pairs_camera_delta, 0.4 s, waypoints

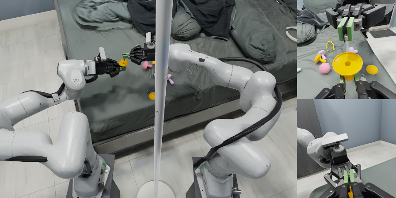R -124 -231 1184, -100 6 4, -3 -82 57, 5. L -144 -180 1257, 91 -8 40, 31 77 -55, 21. Camera 1138, -1 -55 -83

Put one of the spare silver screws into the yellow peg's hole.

R: position x=-9 y=+0 z=+3 rotation rx=+0.5 ry=-1.0 rz=-0.5 grip=-5 | L: grip=-20
